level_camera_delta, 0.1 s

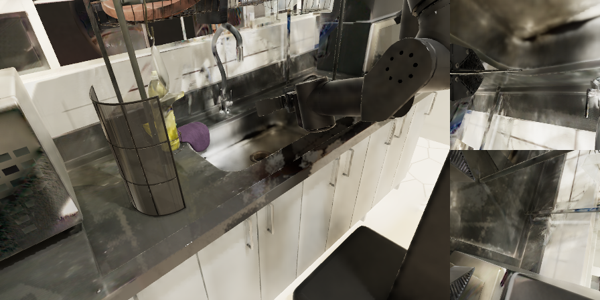R 669 184 1174, -68 60 42, 51 -1 86, 103. L 194 371 914, 3 39 92, -17 -91 39, 4. Camera 462, -5 53 85, 99 10 0

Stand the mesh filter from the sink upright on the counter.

L499496502501500500496
